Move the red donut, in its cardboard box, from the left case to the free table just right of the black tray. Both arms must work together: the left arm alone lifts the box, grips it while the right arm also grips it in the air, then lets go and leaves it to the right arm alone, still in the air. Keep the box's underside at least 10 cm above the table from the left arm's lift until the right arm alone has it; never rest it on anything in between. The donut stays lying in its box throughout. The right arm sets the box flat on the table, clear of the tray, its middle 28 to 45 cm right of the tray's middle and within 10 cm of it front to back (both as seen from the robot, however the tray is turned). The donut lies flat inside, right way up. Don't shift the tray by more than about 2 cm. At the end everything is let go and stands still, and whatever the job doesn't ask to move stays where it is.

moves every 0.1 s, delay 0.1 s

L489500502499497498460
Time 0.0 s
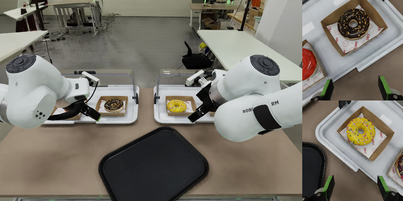C538 R551623381481587546575483564087e604508265 L441627381516589543587507452088e400509263

L477500504497494496460
L467499506496493495460
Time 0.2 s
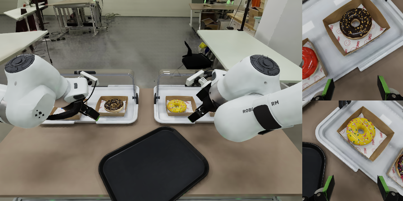C538 R551623381481587546575483564087e604508265 L438627382516589542589505455080e399509263

L467497506496493495460
L467497507497493494460
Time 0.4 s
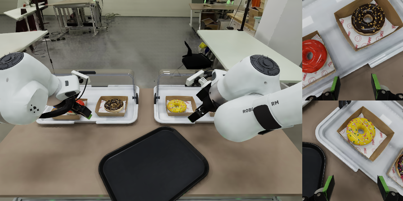C538 R551623381481587546575483564087e604508265 L431627383517590541592501460059e397509263

L480498504498496496462
L481499504498495496472
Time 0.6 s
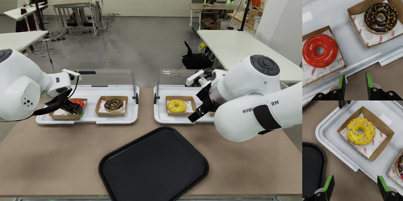C538 R551623381481587546575483564087e604508265 L424627385518590540593497464039e395509263

L476498505496493495482
L463498507496492494492
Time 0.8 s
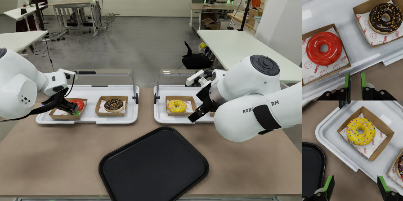C538 R551623381481587546575483564087e604508265 L420627385519590539595494469020e394509263

L478498505497496496500
L482499505498496496500
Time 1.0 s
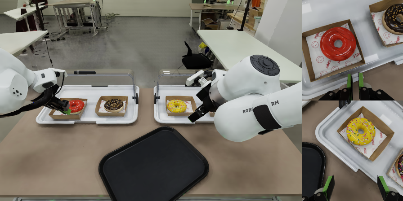C538 R551623381481587546575483564087e604508265 L413626386520590538596489474016e393509263

L476499506497493495500
L462499508496491495500
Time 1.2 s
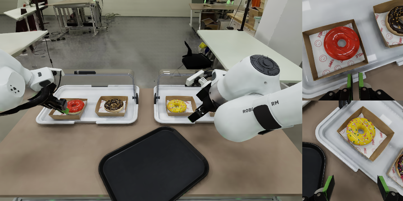C538 R551623381481587546575483564087e604508265 L409626387522590537597486478016e392509264

L478499505497495497500
L482499506498496497500
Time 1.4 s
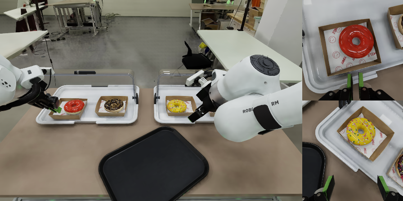C538 R551623381481587546575483564087e604508265 L402626388522591536597483484016e391509265

L479500506498494496500
L473499506497494496500
